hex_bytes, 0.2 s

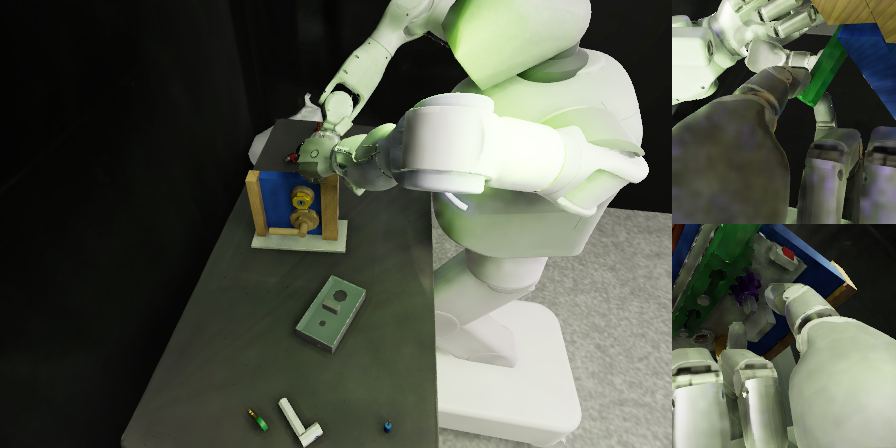R -76 657 825, -23 4 -97, -12 -99 -1, 30, tips -51 -71 199, -48 -107 197, -29 -73 101, -9 -76 96, 11 -84 87. L -53 584 794, -10 75 66, -99 -6 -8, 13, tips -41 85 192, -42 107 192, -23 80 98, -2 81 92, 15 86 84. Camera 826, 0 72 70, 100 0 0

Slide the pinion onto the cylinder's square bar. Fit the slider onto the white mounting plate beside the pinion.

7F17FB7DD800800800A6E800800800800800800800800800800800800800800800800800800800800800FFF800800800800800800800800800800800800800800800
